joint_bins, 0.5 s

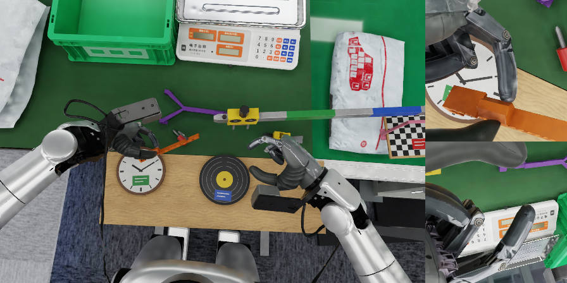R joints -11 -24 33 -98 33 8 -17, 329 -95 199, 3 79 -61, 95 18 27, 34, tips 69 134 110, 68 147 132, 26 100 80, 22 99 84, 8 124 87. L joints -33 27 -53 -81 39 -14 39, 341 122 109, -40 -77 -50, -73 -7 68, 14, tips 37 -137 103, 22 -133 144, -11 -109 87, -17 -112 85, -26 -133 88. Camera 209 -22 908, 20 2 -98, 9 -100 0

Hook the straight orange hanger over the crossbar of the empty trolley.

124 122 142 104 167 138 157 79 128 128 128 128 128 128 128 128 128 128 128 128 128 128 128 111 115 100 143 181 137 124 0 128 128 128 128 128 128 128 128 128 128 128 128 128 128 128
